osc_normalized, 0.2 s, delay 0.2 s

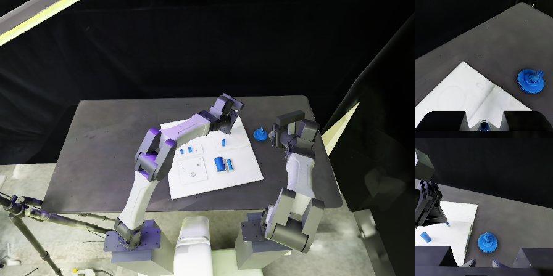R 325 -311 140, 87 23 -42, 26 -97 0, 26. L 429 -147 63, 53 -49 -69, -68 -73 0, 10. Camera -196 -26 926, 56 -2 -83, -6 -100 -2

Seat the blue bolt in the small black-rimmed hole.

[0.000, 0.000, 0.000, 0.000, 0.000, 0.000, 0.29, -0.176, 0.165, 0.054, -0.034, -0.035, 0.002, 1.00]
